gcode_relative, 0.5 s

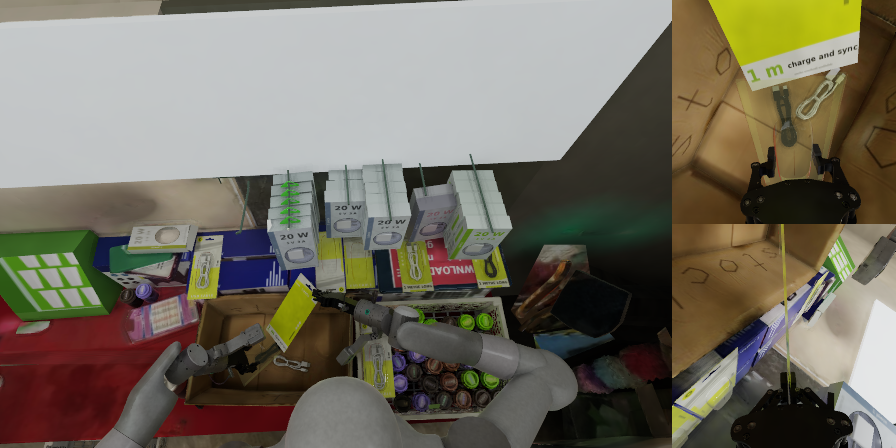R 390 65 289, 48 79 -38, -33 56 76, 2. L 269 275 109, 20 -38 -90, -88 -48 0, 45. Camera 71 11 1237, 49 -1 -87, -5 -100 -2

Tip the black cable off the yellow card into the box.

T1 G91 G1 X0.0 Y0.0 Z0.0 A0.0 B0.0 C0.0 S0.0
T2 G91 G1 X-6.9 Y-4.1 Z-0.3 A0.0 B0.0 C0.0 S38.4
